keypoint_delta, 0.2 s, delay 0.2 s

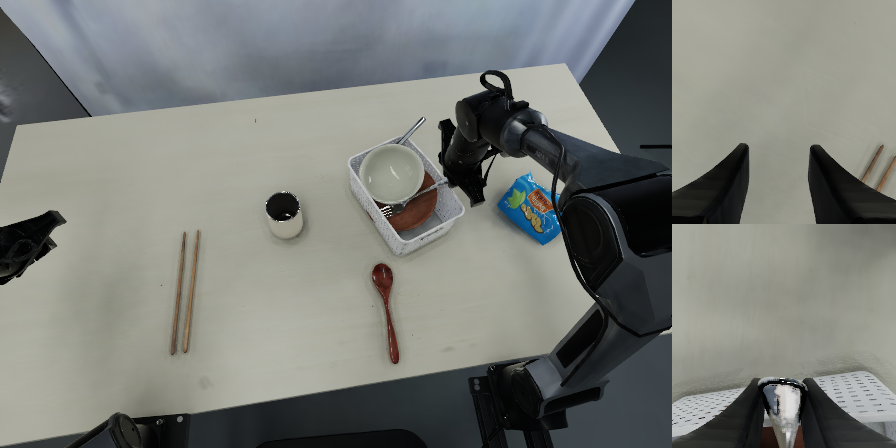R 224 619 422, 9 98 19, 27 16 -95, 18. L -450 534 235, -17 87 46, 78 -17 61, 30. Camera 718, 0 89 46, 100 0 0

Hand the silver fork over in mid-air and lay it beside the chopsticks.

R505497498508504478497497512 L500500500503499503496501497
